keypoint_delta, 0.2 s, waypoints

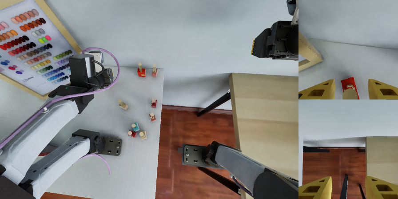R 278 295 226, 3 88 48, 100 1 -9, 34. L -227 508 295, -3 70 72, 100 0 4, 33. Camera 606, -5 95 31, 100 6 0

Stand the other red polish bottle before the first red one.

R500500500495500501504500500 L498516498504506494495506494
